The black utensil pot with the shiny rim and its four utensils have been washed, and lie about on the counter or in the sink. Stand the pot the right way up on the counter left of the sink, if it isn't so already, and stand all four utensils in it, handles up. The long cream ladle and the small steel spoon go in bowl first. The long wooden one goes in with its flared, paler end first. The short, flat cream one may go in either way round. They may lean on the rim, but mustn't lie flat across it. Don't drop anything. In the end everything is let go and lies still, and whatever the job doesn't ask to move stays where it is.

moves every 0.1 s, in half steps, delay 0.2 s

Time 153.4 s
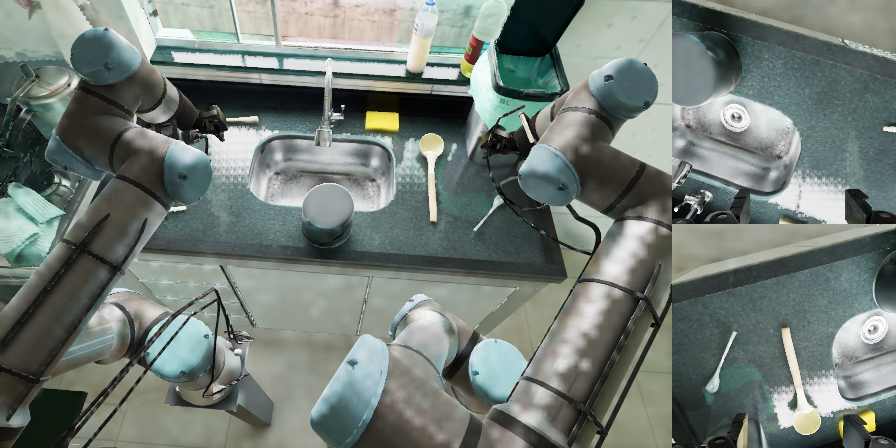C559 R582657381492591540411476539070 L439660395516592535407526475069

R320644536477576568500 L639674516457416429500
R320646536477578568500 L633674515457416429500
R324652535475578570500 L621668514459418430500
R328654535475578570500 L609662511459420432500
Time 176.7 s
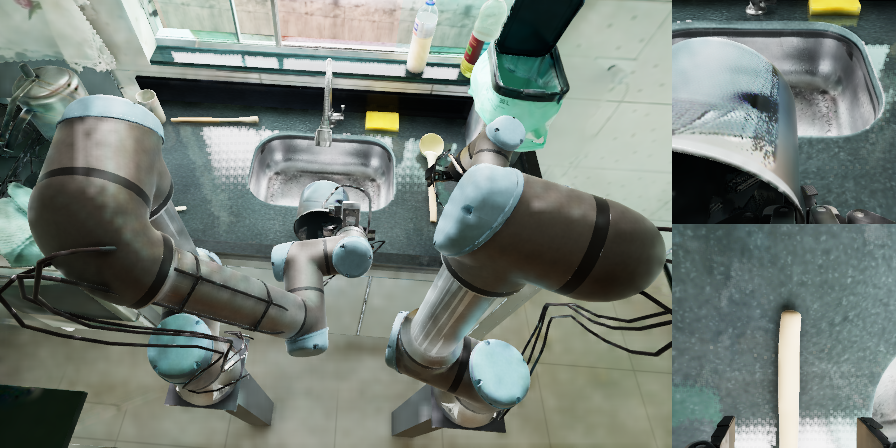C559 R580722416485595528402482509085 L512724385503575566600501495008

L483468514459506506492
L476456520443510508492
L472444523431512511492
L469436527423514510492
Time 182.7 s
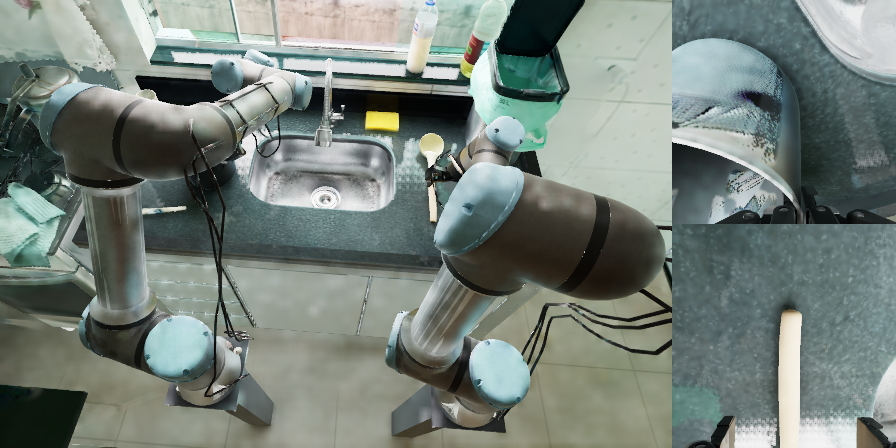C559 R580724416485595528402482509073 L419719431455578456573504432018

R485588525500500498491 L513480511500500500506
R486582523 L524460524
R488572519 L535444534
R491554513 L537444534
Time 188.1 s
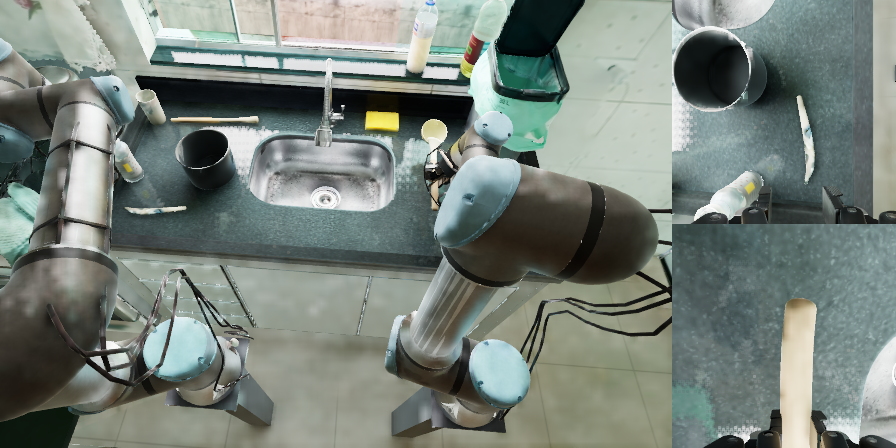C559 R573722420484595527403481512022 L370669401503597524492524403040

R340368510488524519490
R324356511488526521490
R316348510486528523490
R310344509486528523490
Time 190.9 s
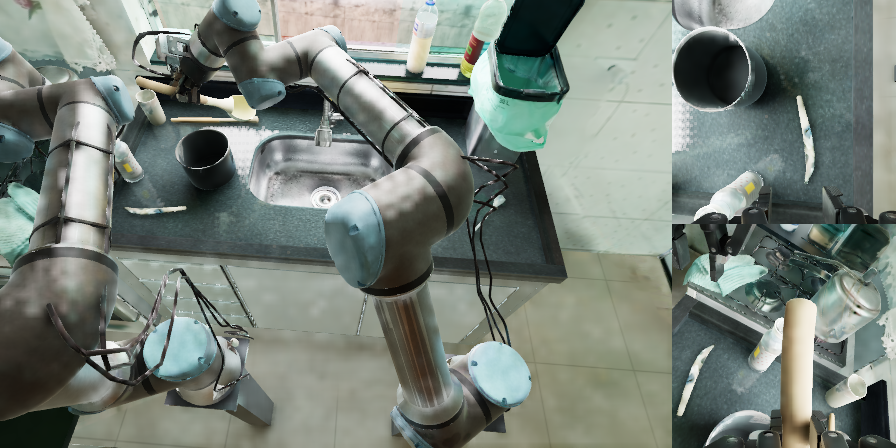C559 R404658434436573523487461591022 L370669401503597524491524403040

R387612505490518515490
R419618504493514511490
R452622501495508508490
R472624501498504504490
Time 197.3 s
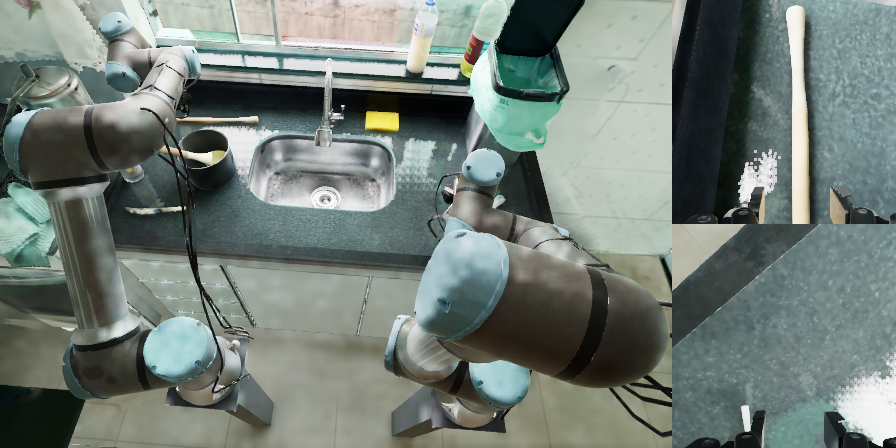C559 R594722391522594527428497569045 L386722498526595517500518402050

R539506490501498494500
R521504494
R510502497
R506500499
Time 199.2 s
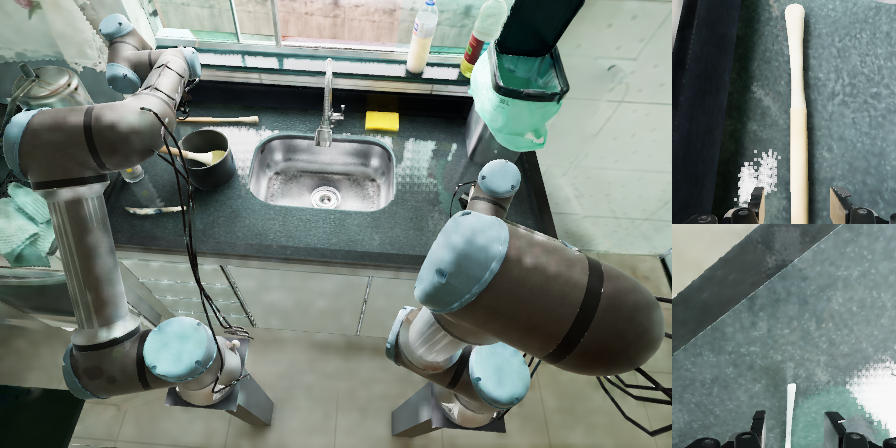C559 R602723389525593528427500568045 L386724498526595517500518402050

L521586506
L520576506
L516558506
L512544503
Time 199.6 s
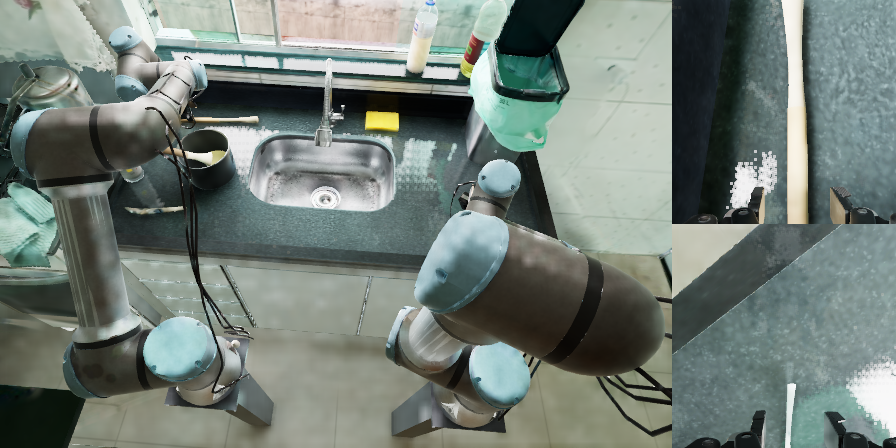C559 R602723389525593528427500568045 L388734499526595517500518402050

L508530503
L506520501
L504514500
L504512500
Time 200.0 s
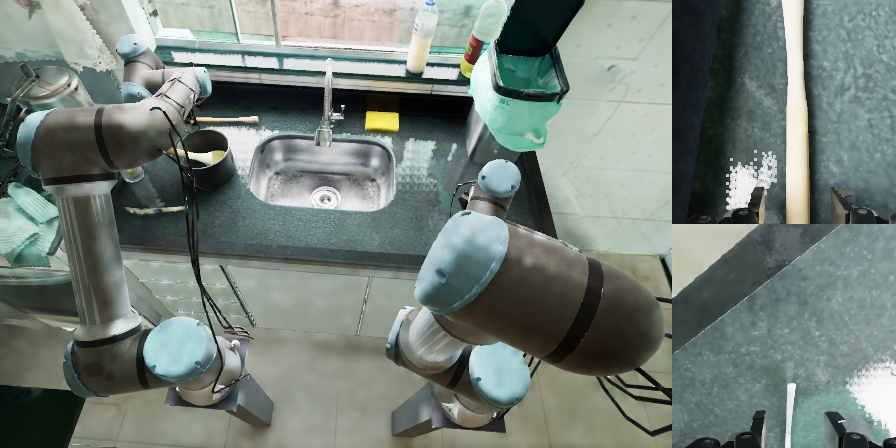C559 R602723389525593528427500568045 L389738499526595517500518402050

L504510498
L502508498
L502506498
hold
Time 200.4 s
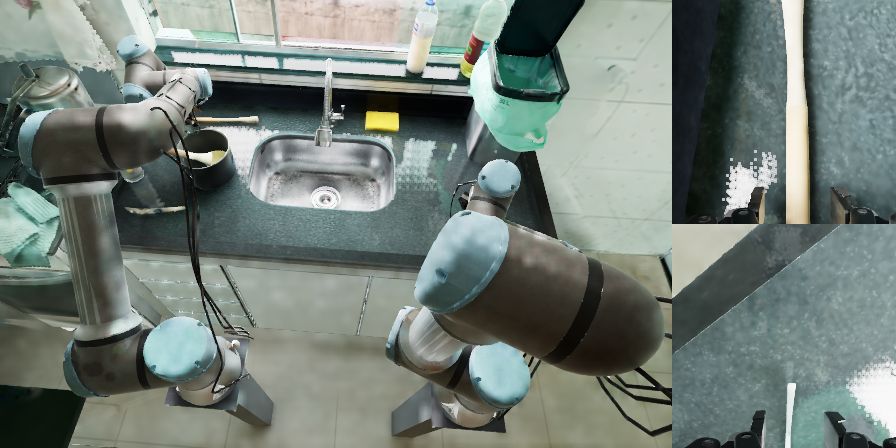C559 R602723389525593528427500568045 L389739499526595517500518402050

hold
hold
hold
hold
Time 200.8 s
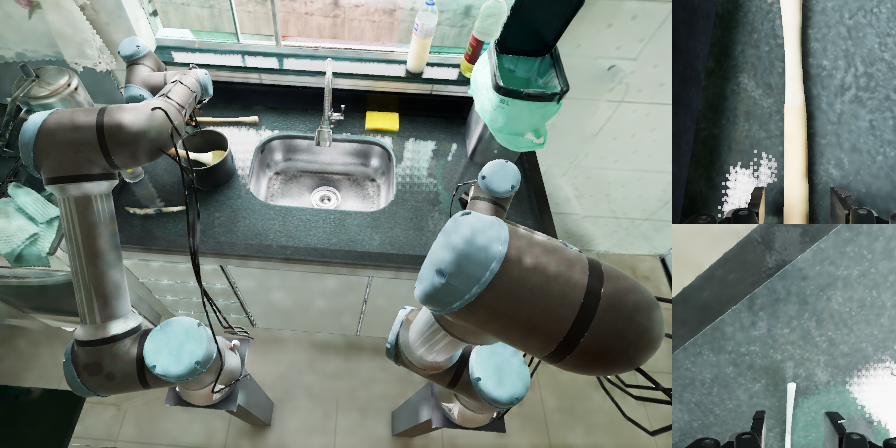C559 R602723389525593528427500568045 L390739499526595517500517402050

L500498502500498500460
L500498502500498500460
L500498502500498500460
L500498502
L500498500500500500464
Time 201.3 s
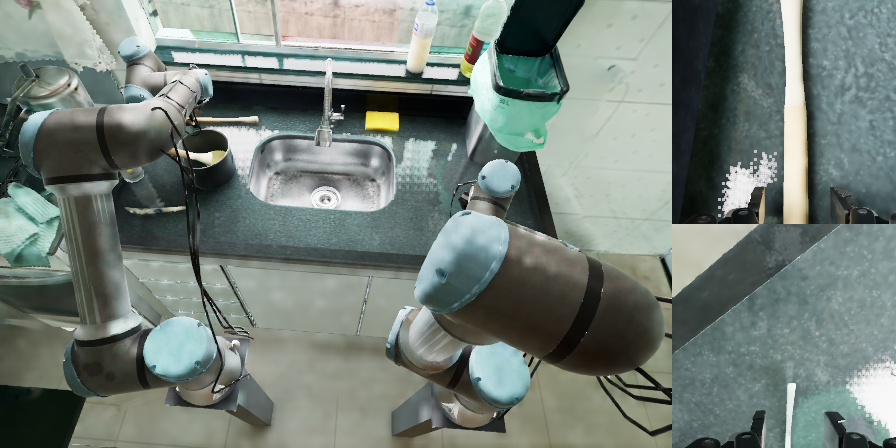C559 R602723389525593528427500568045 L390739499526595517500517401036

L500496500500500500480
L500498500500500500483
L500498500500500500483
L503484494500500500483
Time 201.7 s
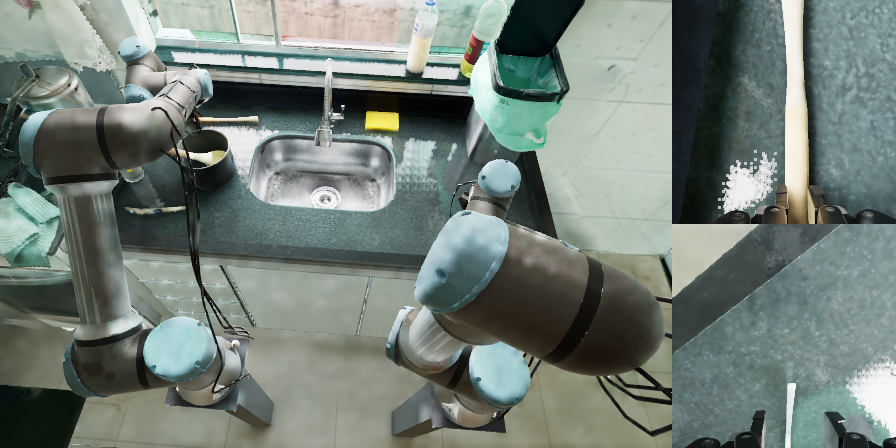C559 R602723389525593528427500568045 L390739499526595517501517401017

L507468491
L516438481
L523412472
L523410472
L521416472
L516440479
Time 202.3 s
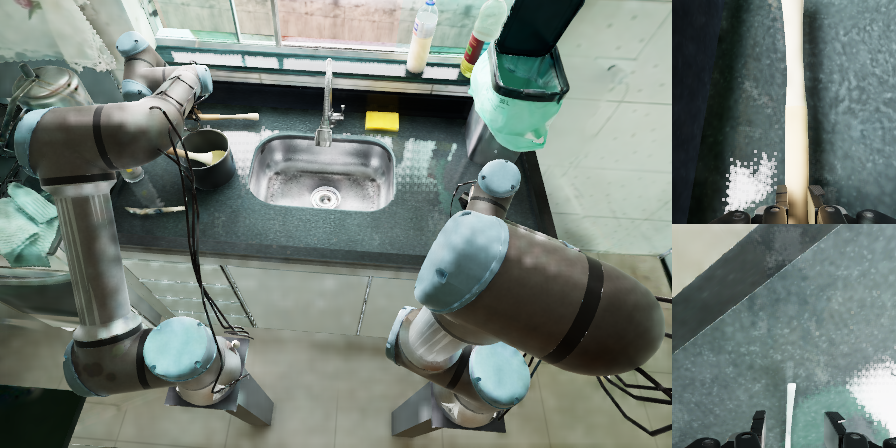C559 R602723389525593528427500568045 L392732497526595517501517402017

L509462487
L505478492
L502488496
L502494498
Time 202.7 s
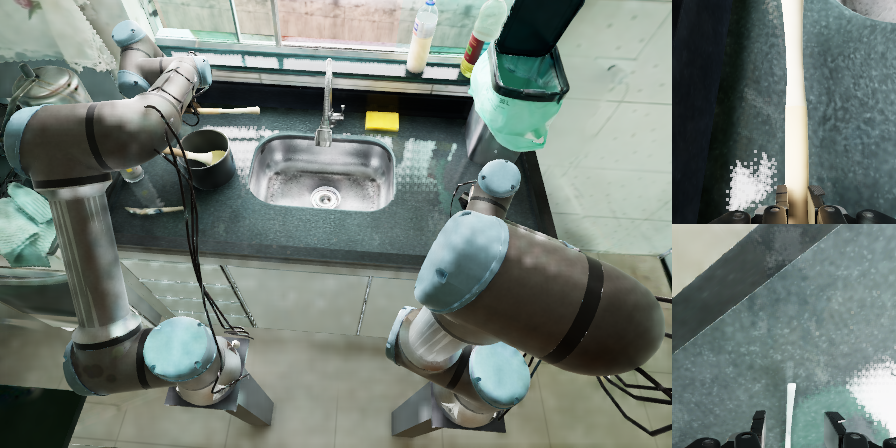C559 R602723389525593528427500568045 L393725495526595517501517402017

L500496498
hold
hold
hold
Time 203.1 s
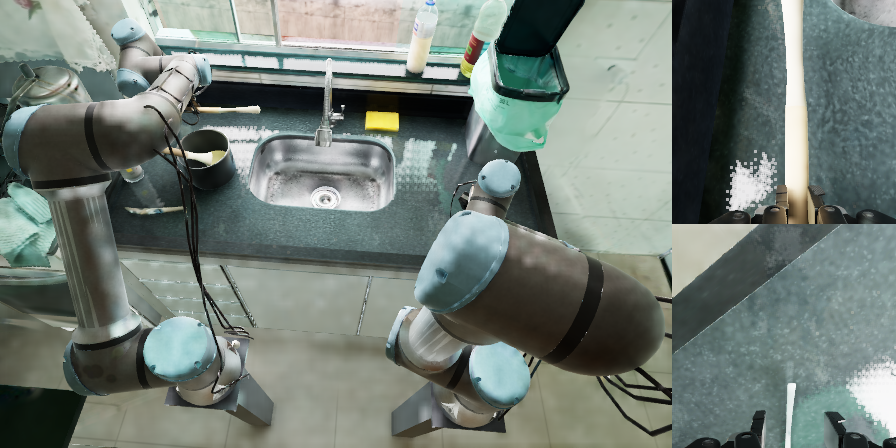C559 R602723389525593528427500568045 L393724495526595517501517402017

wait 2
L502490498502506502490
L504480496505512507490
L511456493511524515490
L515438489514534521490
L521408486521550530490
L526386480527562537490
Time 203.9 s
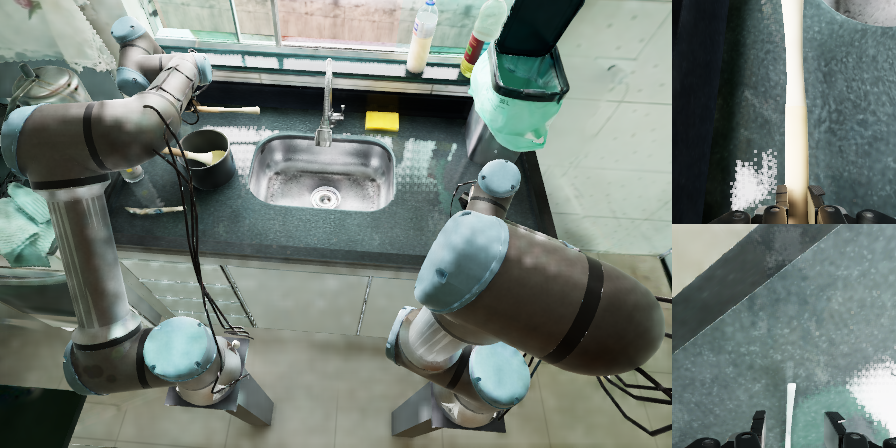C559 R602723389525593528427500568045 L394721494524596518494520402017

L532366477532572543490
L535352475533580548490
L537344473537584552490
L537342473537586554490
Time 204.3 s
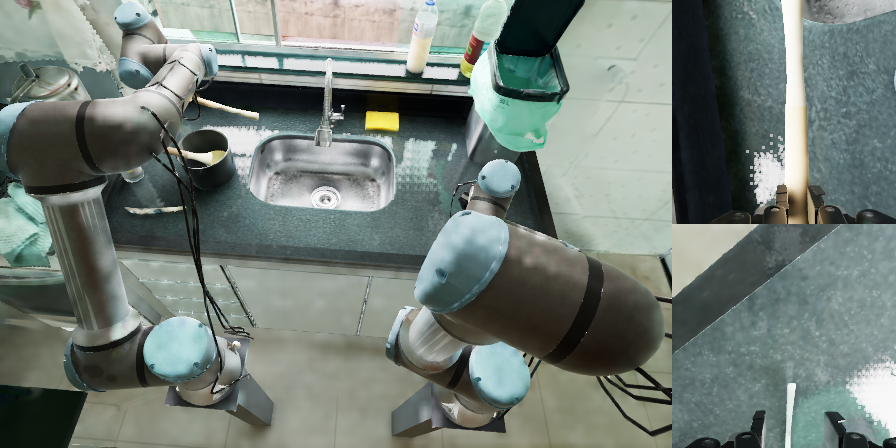C559 R602723389525593528427500568045 L397707492514596524465527410017

L537346472537586554490
L537352472537586554490
L537364470537586554490
L537374468539588556490
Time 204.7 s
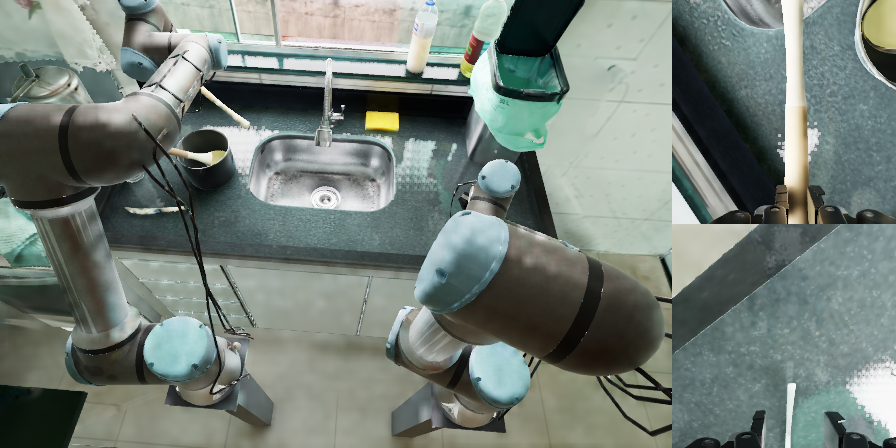C559 R602723389525593528427500568045 L401688488504594535430528434017

L538388466539588556490
L536400465539588556490
L534420465537586554490
L532436463537584552490
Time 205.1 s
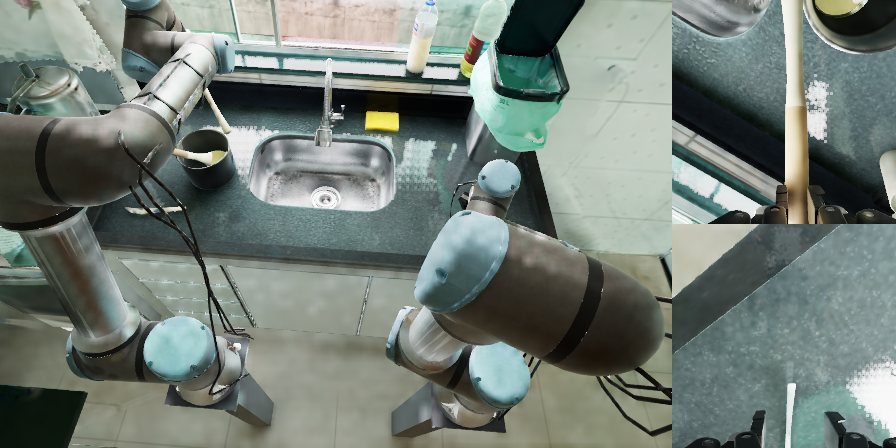C559 R602723389525593528427500568045 L406673484498587550407517468017

L526466462533576548490
L522492462530568543490
L514526463523554534490
L508554463519542528490
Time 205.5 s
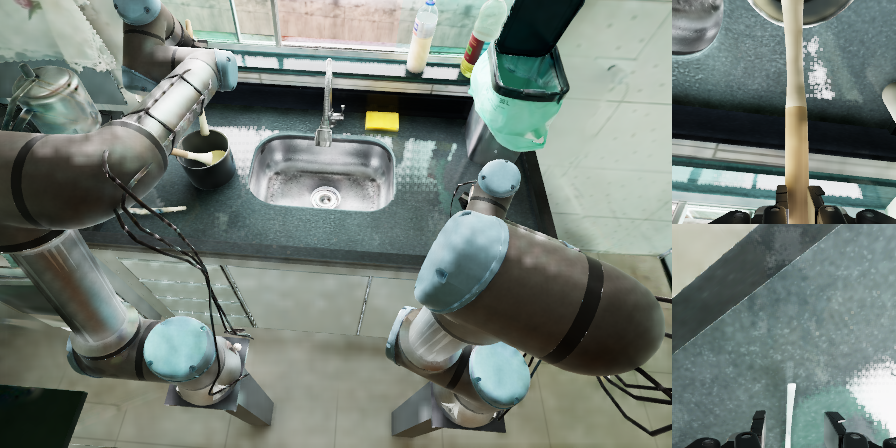C559 R602723389525593528427500568045 L409667480500578562400498503017

L502578464512530517490
L498596464509518511490
L493604465505510507490
L491610467502506504490
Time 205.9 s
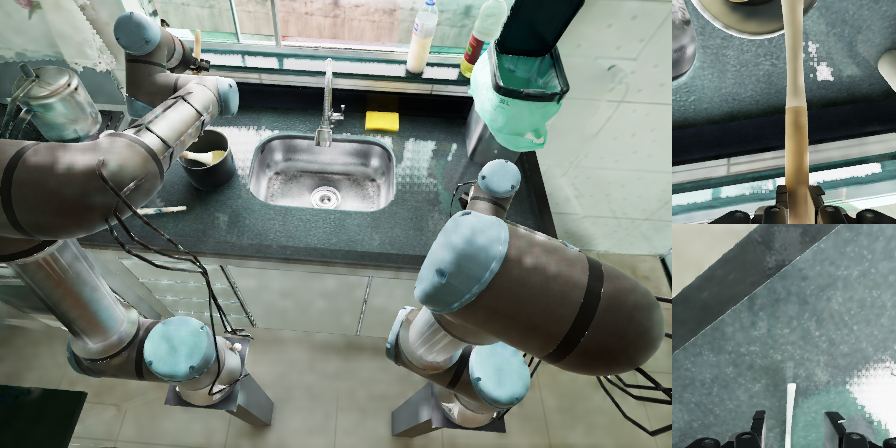C559 R602723389525593528427500568045 L410673475503574568403487519017

L491608471
L491602473
L492588477
L494578481
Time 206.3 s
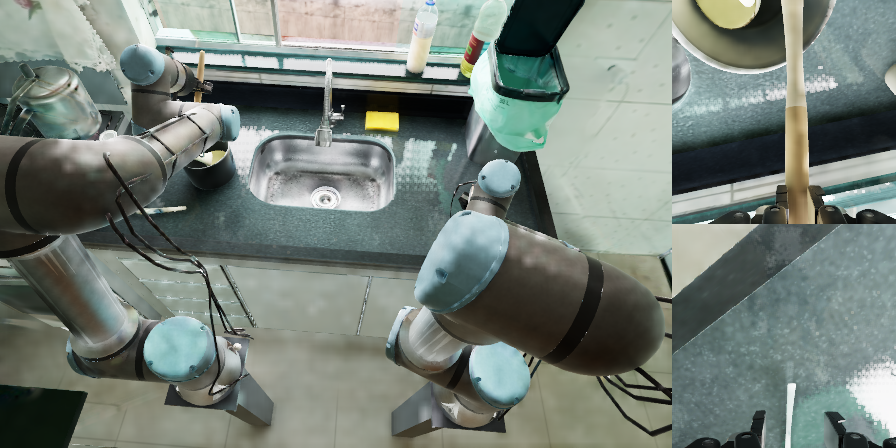C559 R602723389525593528427500568045 L409686471503573568403485521017

L495562485
L495548489
L497536492
L496526496
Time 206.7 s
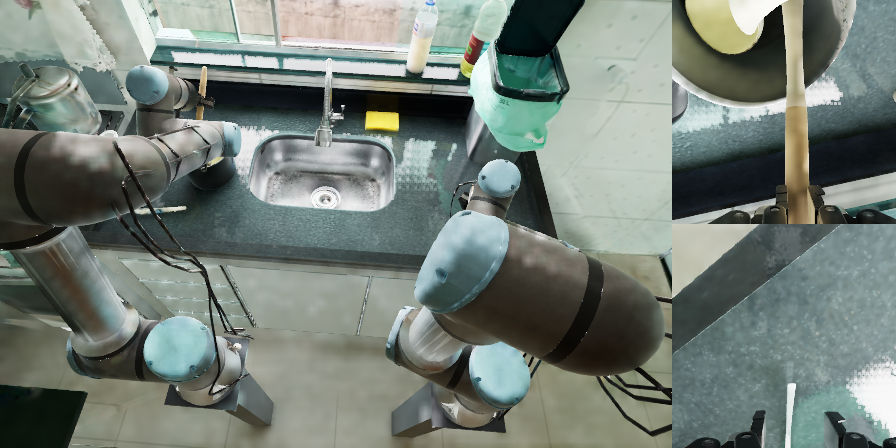C559 R602723389525593528427500568045 L408694469504573568403485521017

L498518498
L498512498
L498508500
L498506500
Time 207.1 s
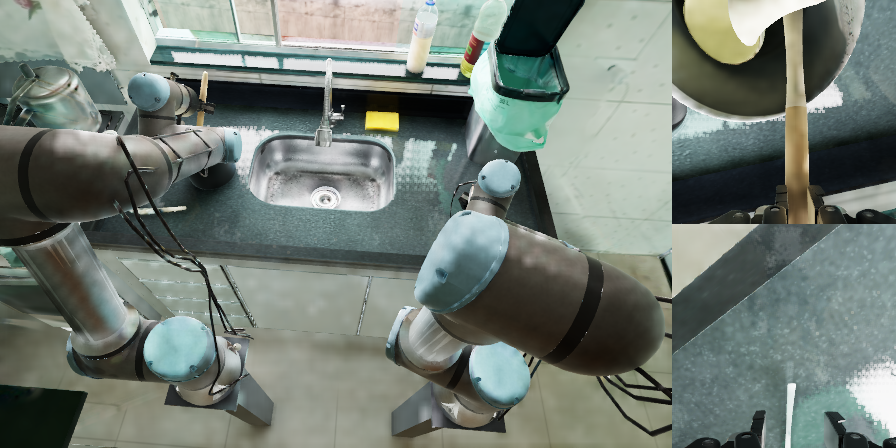C559 R602723389525593528427500568045 L408697469504573568403485521017

L498504500
hold
hold
hold
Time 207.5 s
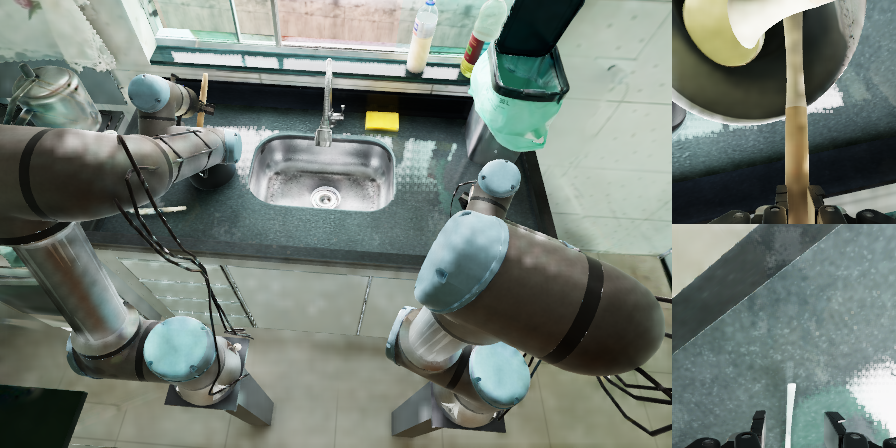C559 R602723389525593528427500568045 L408697468504573568403485521017

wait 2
L500500500500500500525
L500500500500500500525
L500498500500500500525
L500498500500500500525
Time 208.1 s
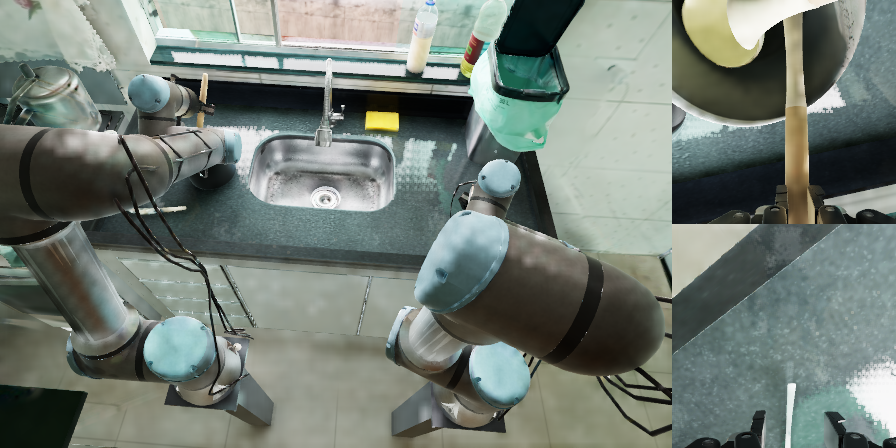C559 R602723389525593528427500568045 L408697468504573568403485521017

L501492494500500500518
L499486486
L497478468496506502500
L495474447493512505500
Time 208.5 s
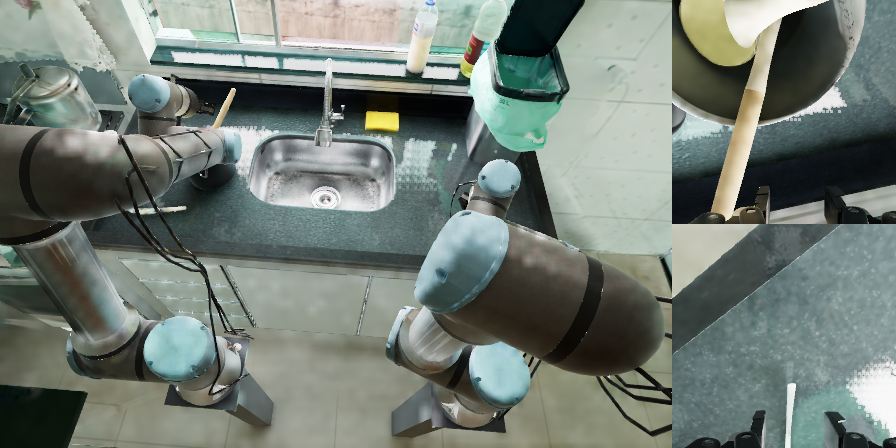C559 R602723389525593528427500568045 L408697468504573568403485521042

L490476419485524513500
L486478394476536518500
L479492365465552527500
L475504347457564532500
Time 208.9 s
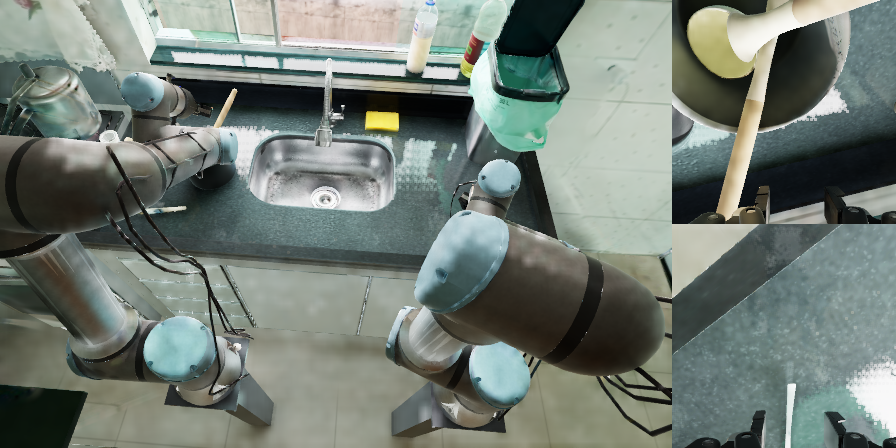C559 R602723389525593528427500568045 L407694461505576564406483528042

L468526332450576537500
L463542324446582541500
L457564327444588543500
L450582330441590544500
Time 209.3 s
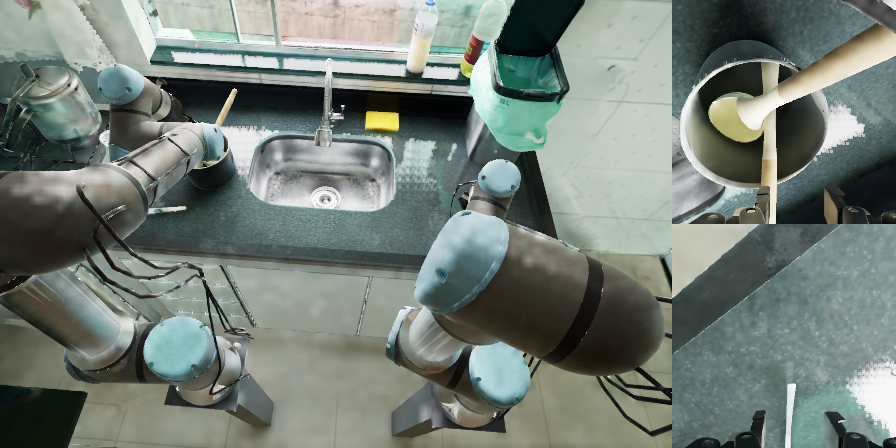C559 R602723389525593528427500568045 L404696443509588547420478556042

L445600346442590542500
L442612360442588542500
L443612384448578539500
L447608404452570533500
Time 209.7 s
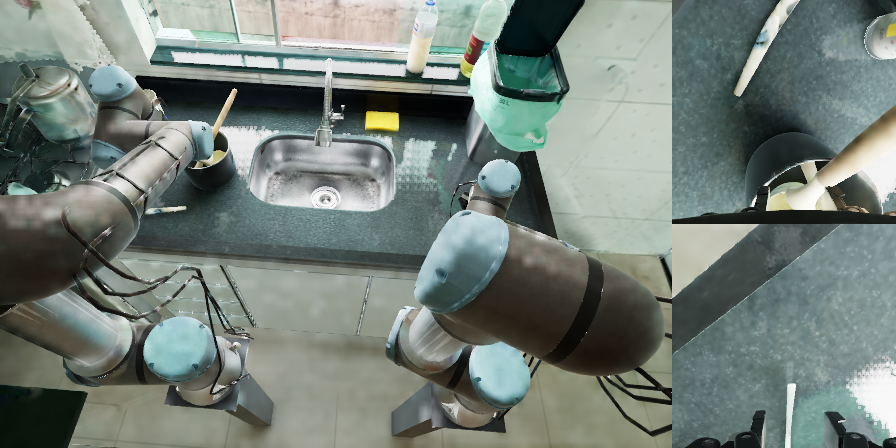C559 R602723389525593528427500568045 L398706424504598522451483585042

L457590429463554527500
L467572448472542521500
L477548468481528514500
L488530481489516509500
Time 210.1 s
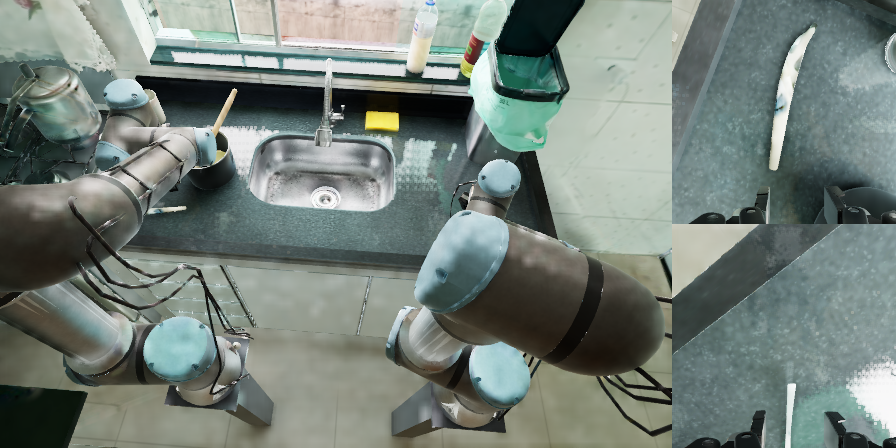C559 R602723389525593528427500568045 L391718413494600503477495597042

L493516489494510503500
L498508496496504502500
L500504498
hold
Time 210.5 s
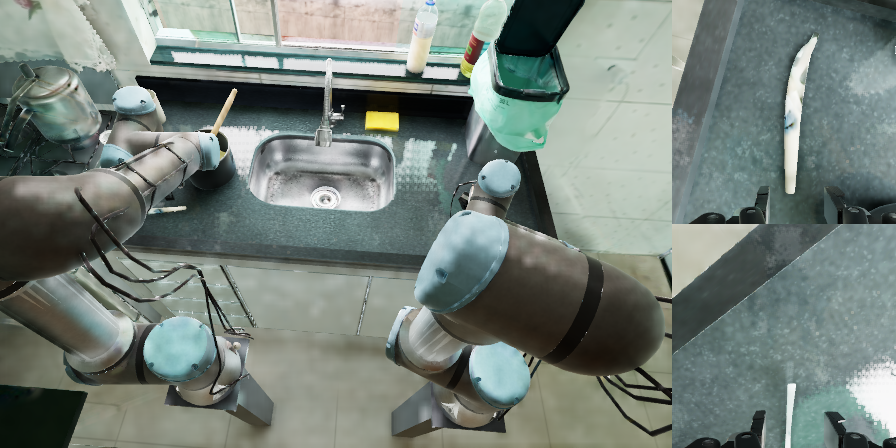C559 R602723389525593528427500568045 L390721411491600499484499599042

hold
hold
hold
hold
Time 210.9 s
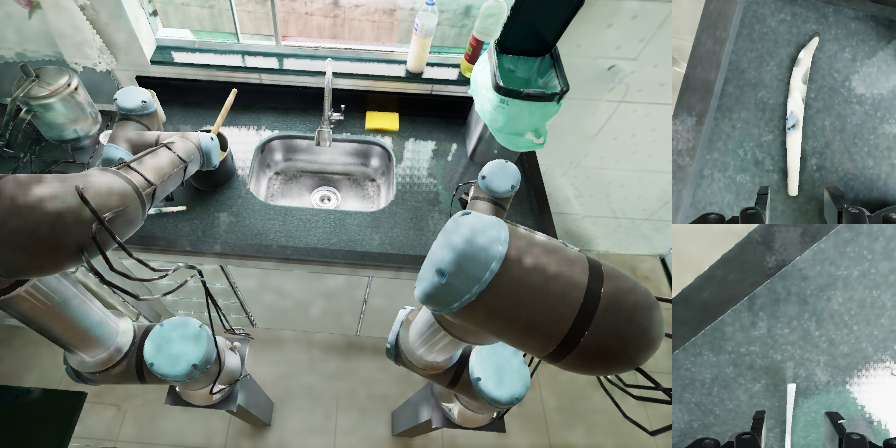C559 R602723389525593528427500568045 L390722411491600498484500599042

hold
L498510500
L496522500
L494546499
L492568497
L490584497
L490594497500502500500
L490586497
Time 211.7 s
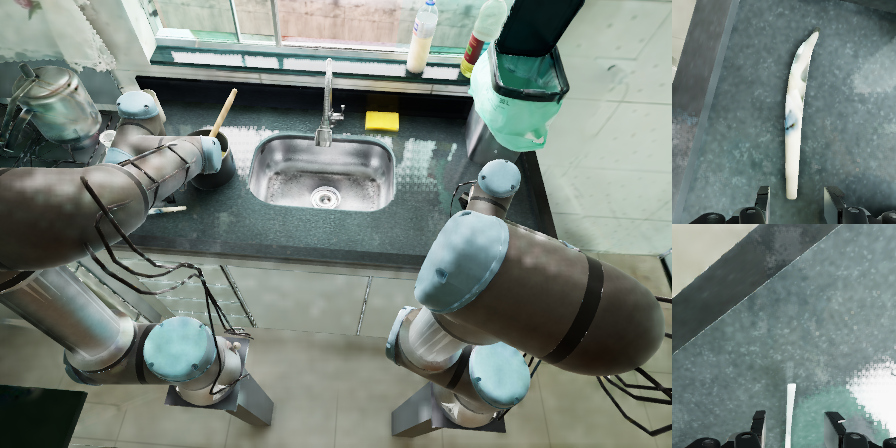C559 R602723389525593528427500568045 L389728411491600499484500599042

L490576497
L492556497
L494540497
L496524498
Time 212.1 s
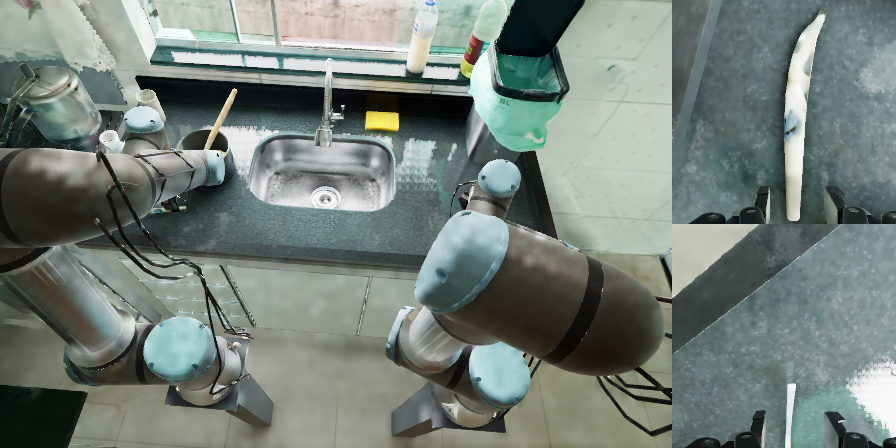C559 R602723389525593528427500568045 L389737411491600499485500599042

L496514498
L498508498
L498504498
L498502498
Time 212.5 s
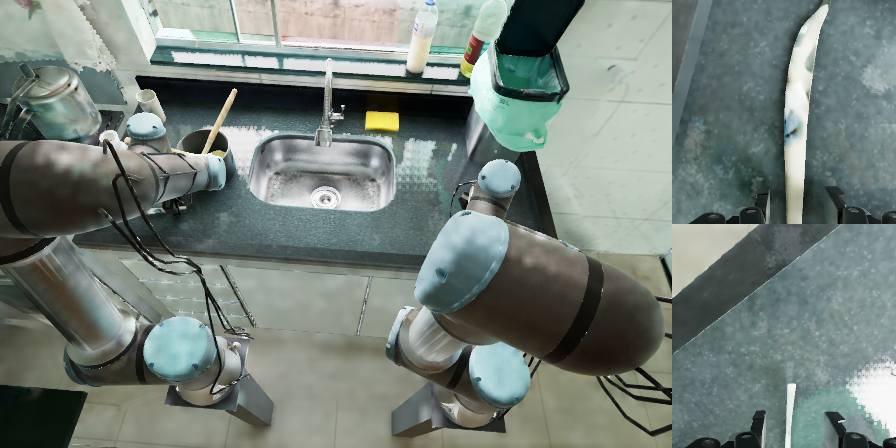C559 R602723389525593528427500568045 L388740411491600499485500599042

hold
hold
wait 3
L500498500500500500460
L500498500500500500460
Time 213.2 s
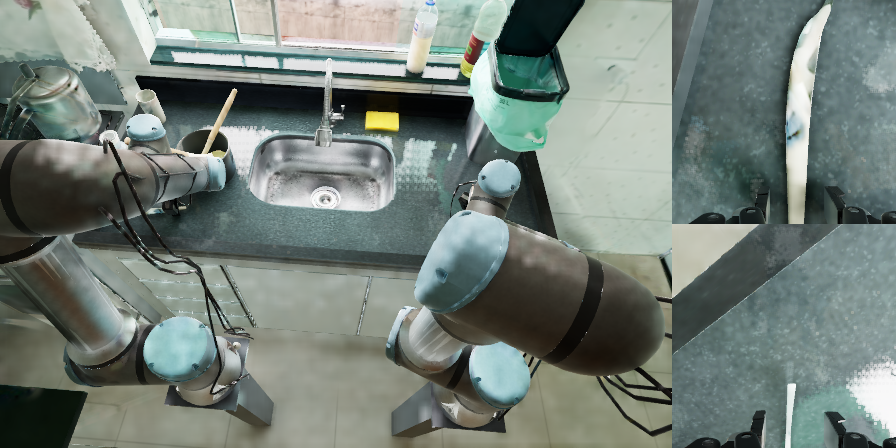C559 R602723389525593528427500568045 L388741410491600499485500599042

L500498500500500500460
hold
L500498500502500500471
L500498500502500500487
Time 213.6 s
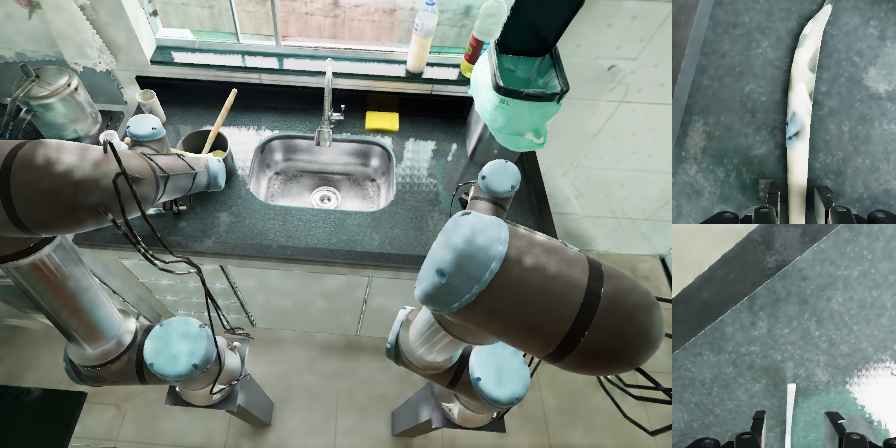C559 R602723389525593528427500568045 L388741410491600498485500599013

L500498500502500500488
L500500500500500500488
L500486500
L500472500
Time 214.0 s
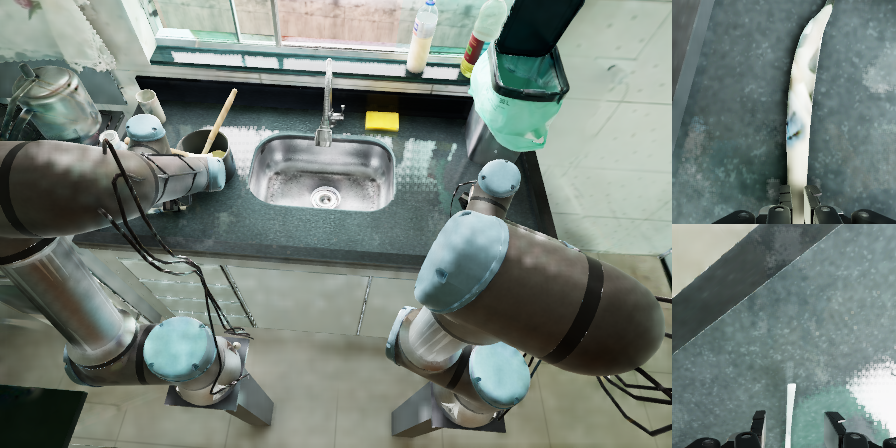C559 R602723389525593528427500568045 L388740410490600499485499599013

L500440500
L500414502
L500412500
L500418500
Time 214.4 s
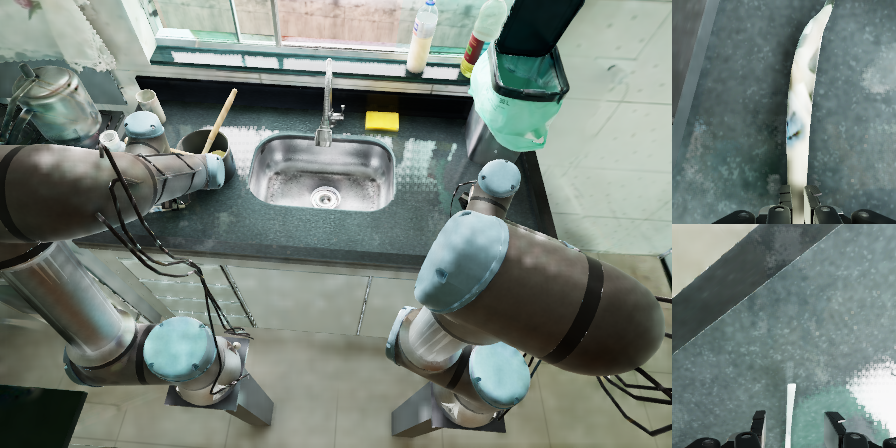C559 R602723389525593528427500568045 L388736410490600499485500599013

L500442500
L500462500
L500480500
L500490500
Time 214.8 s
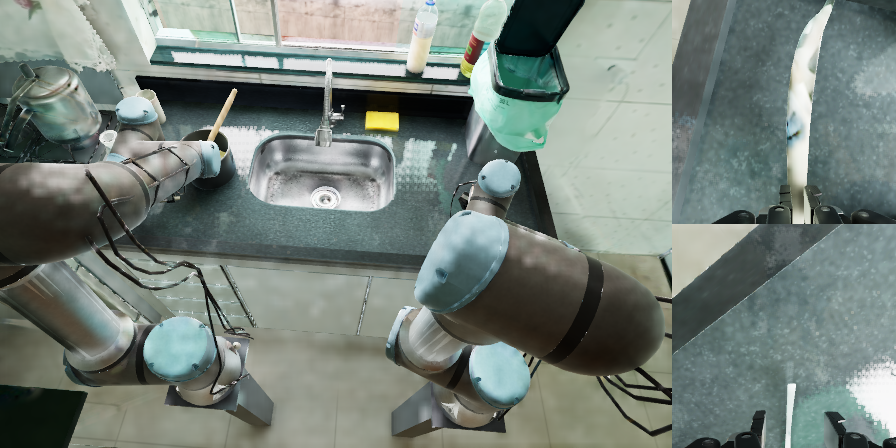C559 R602723389525593528427500568045 L388727410490600499485500599013

L500494500
hold
hold
hold
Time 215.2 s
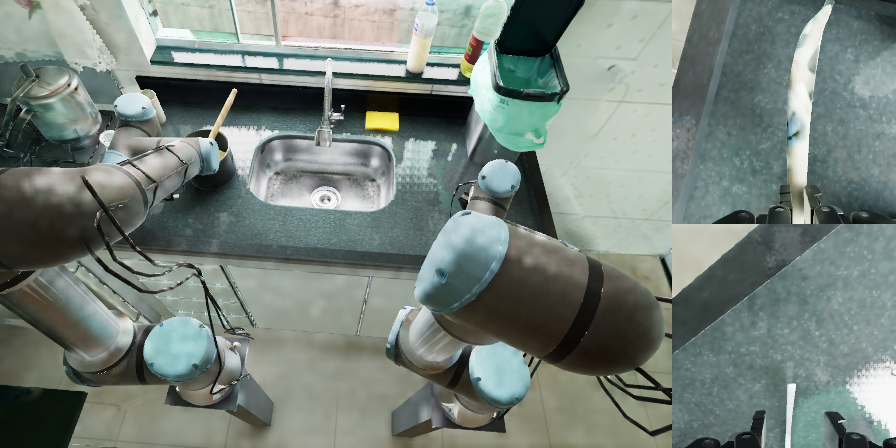C559 R602723389525593528427500568045 L388726410490600499485500599013

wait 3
L510488503502496496490
L518474504505492492490
L533446511508484483490
L547424517510476477490
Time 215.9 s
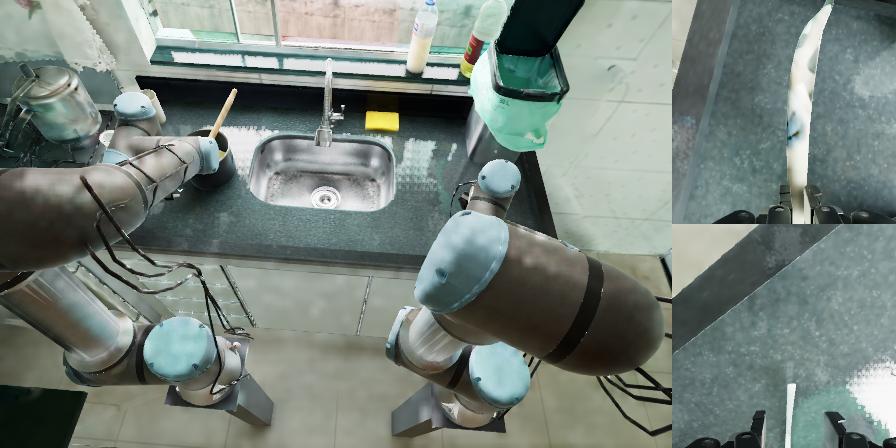C559 R602723389525593528427500568045 L388725410491600499485500599013

L567394533515466465490
L582370548518458458490
L594352570521450450490
L602340588524446444490
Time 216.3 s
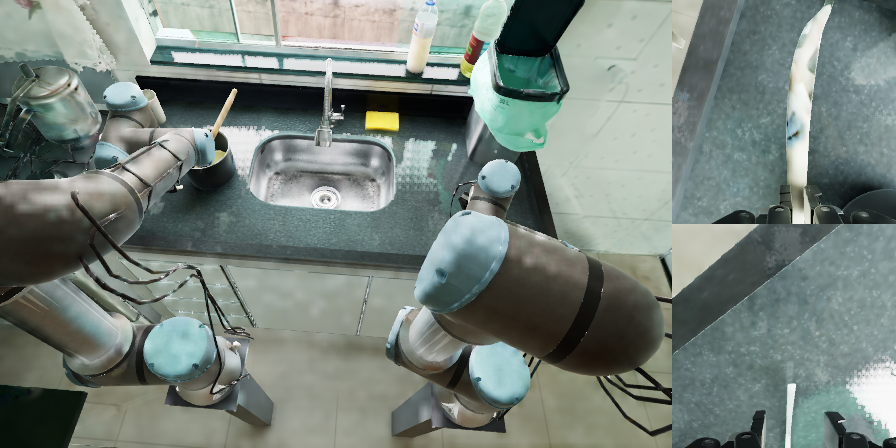C559 R602723389525593528427500568045 L395715413502600504474497596012

L606338607526442438490
L607340621526440436490
L604352631529438434490
L599366636529436433490
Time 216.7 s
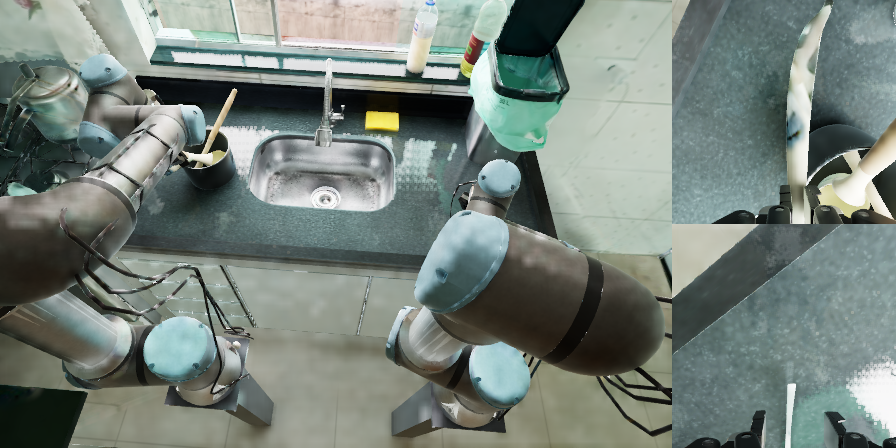C559 R602723389525593528427500568045 L407697424523596517451496587012

L590400629526440436490
L581430621524444440490
L565476599519454450490
L552512580516462457490
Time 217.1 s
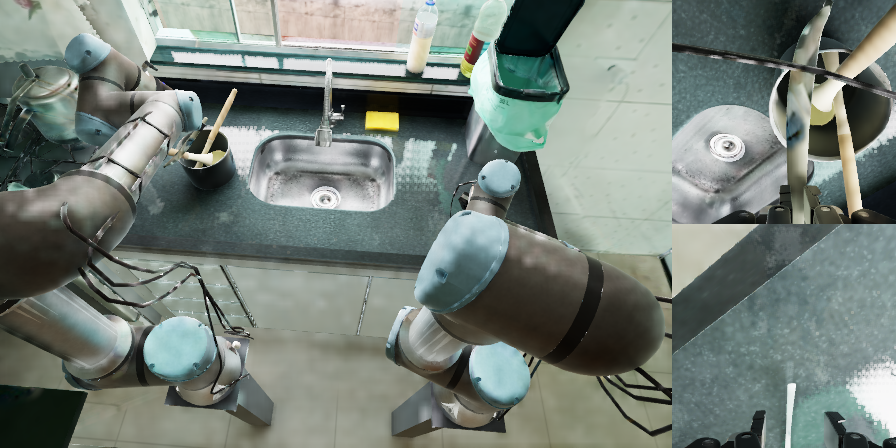C559 R602723389525593528427500568045 L419682440540584537430502571012

L537554554511472469490
L525582537508482479490
L516602520505488486490
L509614511503494492490
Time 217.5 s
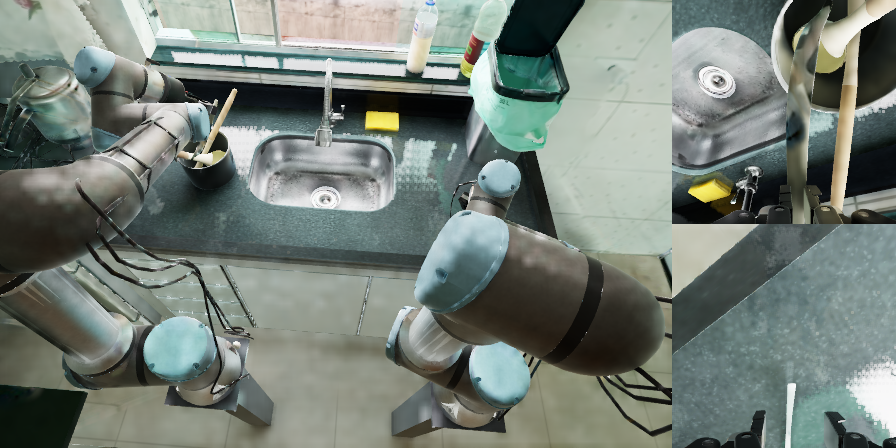C559 R602723389525593528427500568045 L424683450547574549421510560012

L508612505
L504606500
L504594498
L504582498
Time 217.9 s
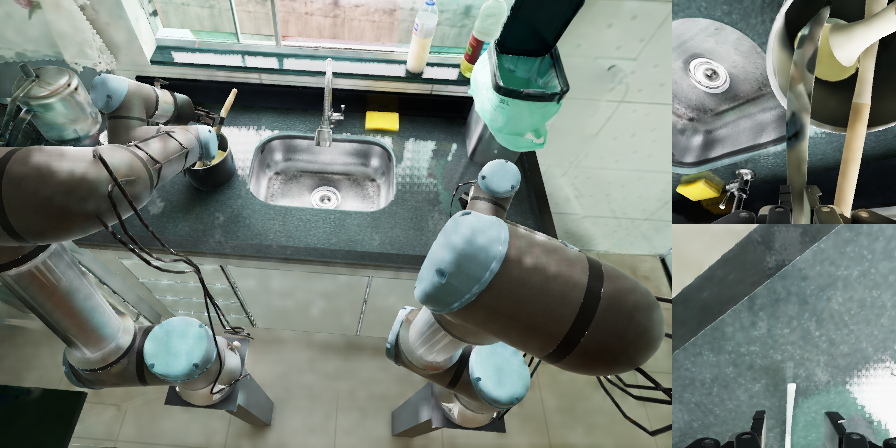C559 R602723389525593528427500568045 L425696451548571551420512558012

L504566498
L502552498
L502538498
L502528498
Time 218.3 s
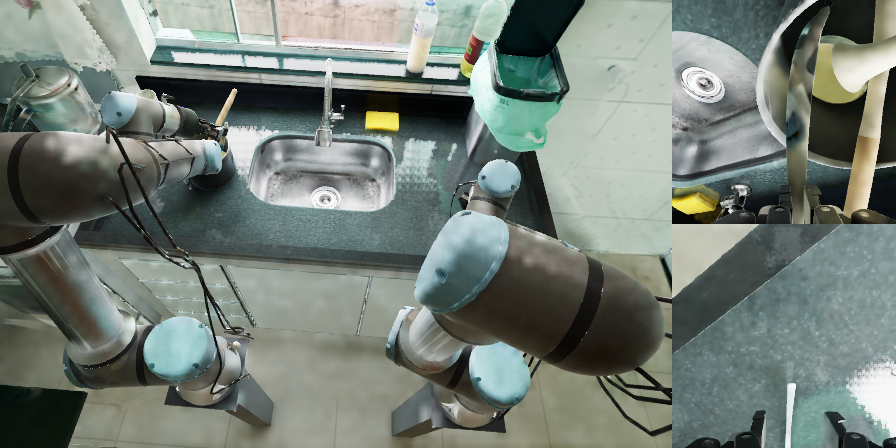C559 R602723389525593528427500568045 L425705451548571551420512558012

L502518498
L502512498
L502508498
L502506498
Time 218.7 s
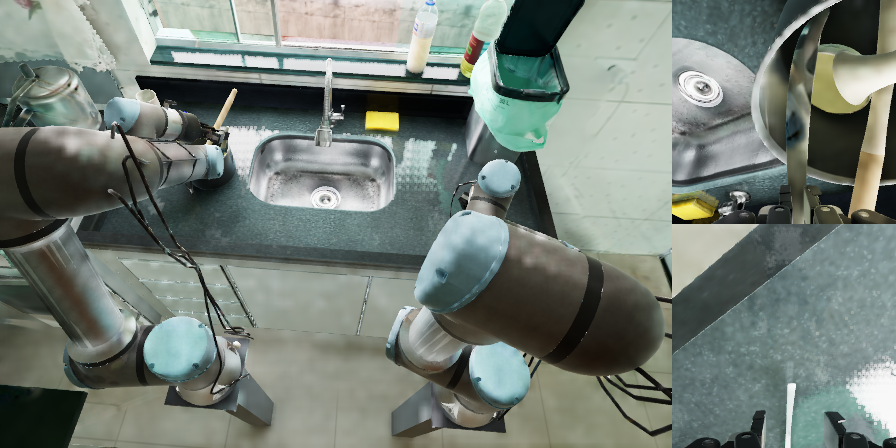C559 R602723389525593528427500568045 L425708451548571551420512558012

L502506498
L502506500
L502504500
hold
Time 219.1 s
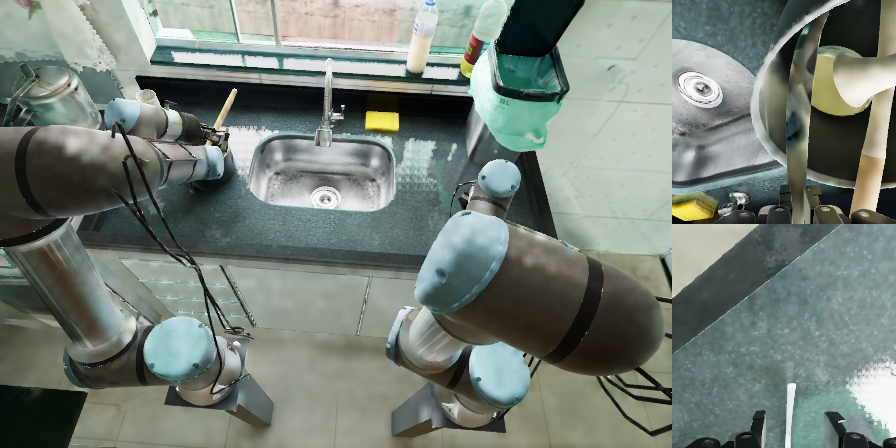C559 R602723389525593528427500568045 L425708451548571551420512558012

hold
hold
hold
R502510504500500500495 L500498500500500500524
R505520507500500500495 L500498500500500500524
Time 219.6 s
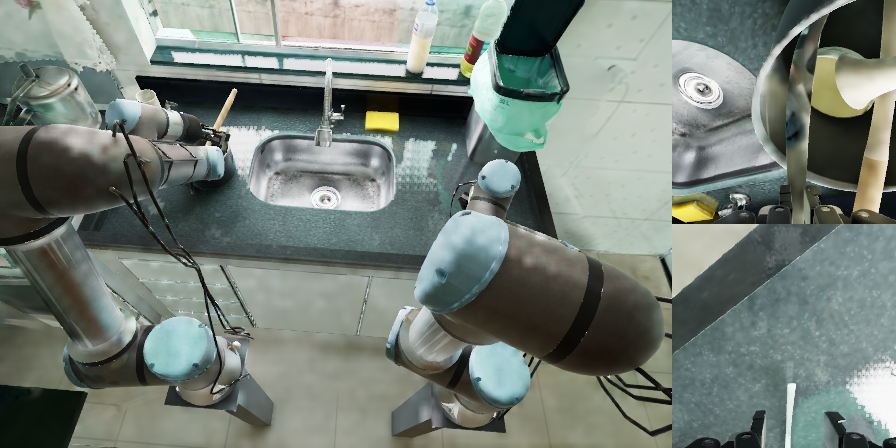C559 R602723389525593528427500568045 L426709451548571551420512558012

R511542515500500500495 L500498500500500500524
R516560520 L500498500500500500524
R520576522 L493490493500500500515
R524584524 L487480487
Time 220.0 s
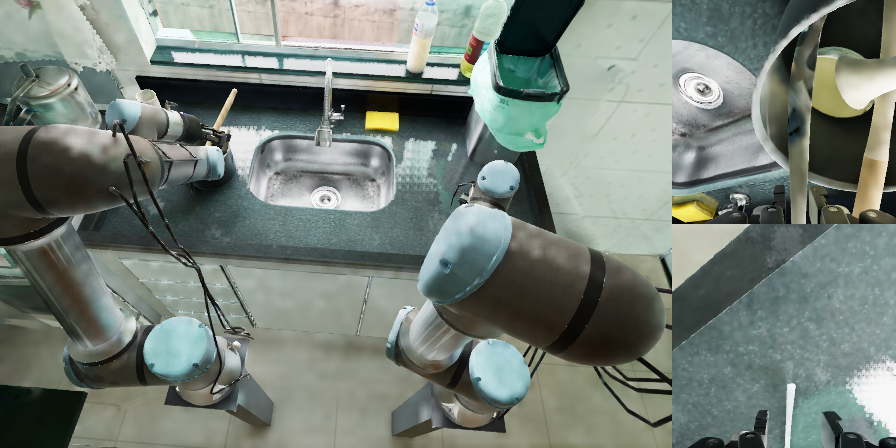C559 R603726390526593528427500568039 L426709451548572551420513558036

R520578522 L475462473
R518570520 L464448462
R513552513 L462446462
R509536509 L465450464
